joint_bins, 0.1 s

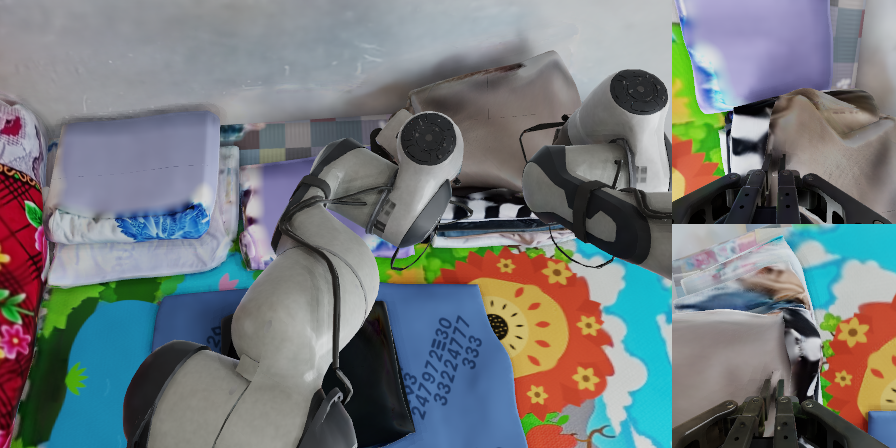R joints -1 29 0 -101 -2 145 96, 735 -320 174, 26 -4 -96, -96 9 -27, 9. L joints -28 50 -3 -72 9 150 -123, 756 -117 156, 43 -18 -88, 90 1 44, 10. Camera 120 83 1106, 51 -2 -86, -5 -100 0

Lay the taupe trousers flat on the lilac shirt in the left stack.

128 125 128 128 128 125 128 0 128 125 128 127 128 126 128 1
